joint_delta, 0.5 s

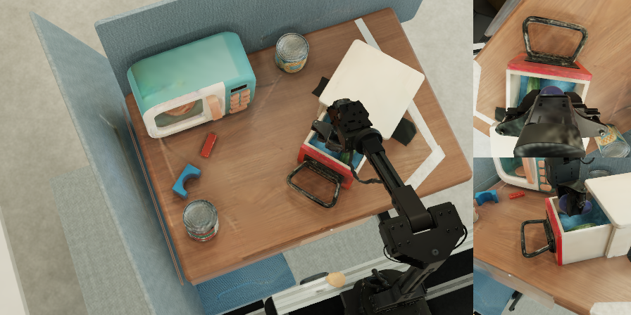R joints -2 7 24 3 57 -145, 298 -5 96, 1 0 -100, 65 76 1, 34. Camera -16 285 1266, 28 -9 -96, -30 -95 0

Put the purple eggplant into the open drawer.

R495524500491477496466
